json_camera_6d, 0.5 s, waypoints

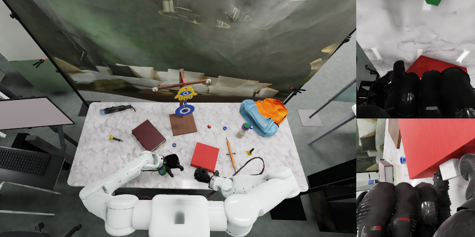R 156 347 1236, 21 -23 95, 96 24 -15, 24, tips -23 -148 181, -17 -172 175, -14 -128 91, -2 -131 77, 6 -133 70. L -17 348 1205, 16 87 47, 79 -39 47, 58, tips -52 129 199, -34 193 200, -29 126 96, -17 127 82, -2 122 75. Camera 1291, -1 -49 -87
{"right": {"position": [0.156, 0.347, 1.236], "rotation": [0.197, -0.942, -0.271, 0.957, 0.245, -0.154], "gripper": 0.024, "thumb": [-0.023, -0.148, 0.181], "index": [-0.017, -0.172, 0.175], "middle": [-0.014, -0.128, 0.091], "ring": [-0.002, -0.131, 0.077], "little": [0.006, -0.133, 0.070]}, "left": {"position": [-0.017, 0.348, 1.205], "rotation": [-0.593, -0.295, 0.750, 0.790, -0.393, 0.470], "gripper": 0.058, "thumb": [-0.052, 0.129, 0.199], "index": [-0.034, 0.193, 0.200], "middle": [-0.029, 0.126, 0.096], "ring": [-0.017, 0.127, 0.082], "little": [-0.002, 0.122, 0.075]}}

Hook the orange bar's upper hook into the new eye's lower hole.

{"right": {"position": [0.153, 0.353, 1.229], "rotation": [0.201, -0.942, -0.271, 0.958, 0.247, -0.147], "gripper": 0.028, "thumb": [-0.023, -0.148, 0.181], "index": [-0.017, -0.172, 0.175], "middle": [-0.014, -0.128, 0.091], "ring": [-0.002, -0.131, 0.077], "little": [0.006, -0.133, 0.070]}, "left": {"position": [-0.017, 0.349, 1.205], "rotation": [-0.592, -0.295, 0.750, 0.790, -0.394, 0.469], "gripper": 0.060, "thumb": [-0.051, 0.129, 0.198], "index": [-0.033, 0.193, 0.200], "middle": [-0.029, 0.126, 0.096], "ring": [-0.017, 0.127, 0.082], "little": [-0.002, 0.122, 0.075]}}
